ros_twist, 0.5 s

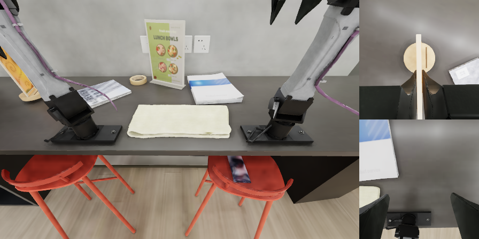R 274 -368 312, 49 -1 -87, 1 -100 2, 87. L 244 712 204, 62 26 -74, 37 -93 -1, 5. Camera -328 2 343, 77 1 -64, 1 -100 0

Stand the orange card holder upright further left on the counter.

right_twist: {linear: {x: 0.000, y: 0.000, z: 0.000}, angular: {x: 0.00, y: 0.00, z: 0.00}}
right_gripper: {position: 0.087}
left_twist: {linear: {x: -0.001, y: 0.002, z: -0.010}, angular: {x: 0.00, y: 0.00, z: 0.00}}
left_gripper: {position: 0.000}
